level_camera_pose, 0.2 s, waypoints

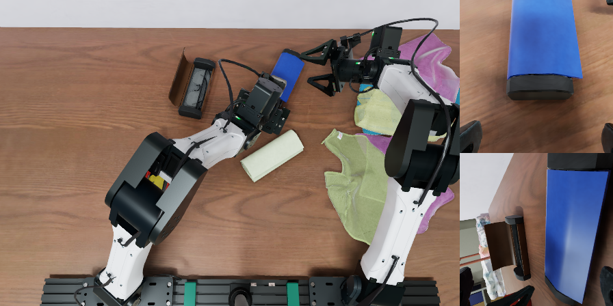R 220 702 496, -80 45 40, 40 90 -20, 91. L 104 737 399, 33 69 64, 88 1 -47, 86. Camera 796, 1 94 34, 100 -1 0
R555676374420545540540590480091 L526684350533569564588501453086

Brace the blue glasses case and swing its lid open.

R555676372419544538538590479091 L525684350532569565589501455085
